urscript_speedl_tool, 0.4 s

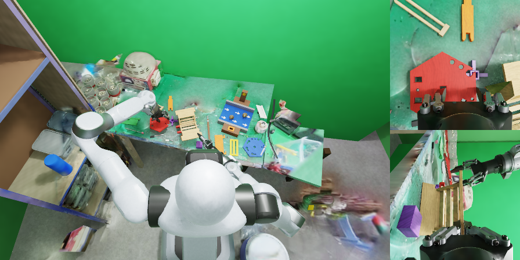R 28 1151 596, -63 0 78, 0 -100 0, 6. L -185 1177 709, 21 96 18, 97 -23 8, 58. Camera 1247, 1 88 48, 100 -1 0

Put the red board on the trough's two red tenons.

speedl(in_tool([0.000, 0.000, 0.000, 0.00, 0.00, 0.00]), a=5) # right
rq_move(255) # right
speedl(in_tool([-0.021, 0.034, -0.071, -0.65, 0.08, -0.17]), a=5) # left
rq_move(130) # left
